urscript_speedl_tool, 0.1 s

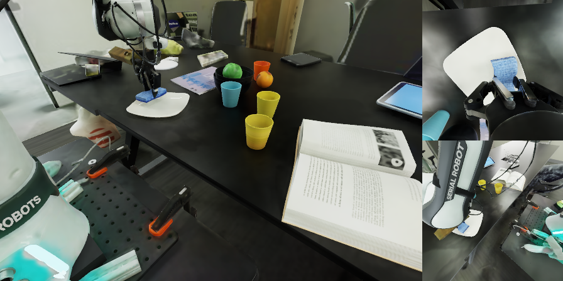R -239 355 806, 1 100 1, -73 0 68, 47. Camera 395, 0 59 81, 100 0 0

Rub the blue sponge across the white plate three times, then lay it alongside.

speedl(in_tool([-0.005, -0.002, 0.004, 0.00, 0.00, 0.00]), a=5)
rq_move(234)
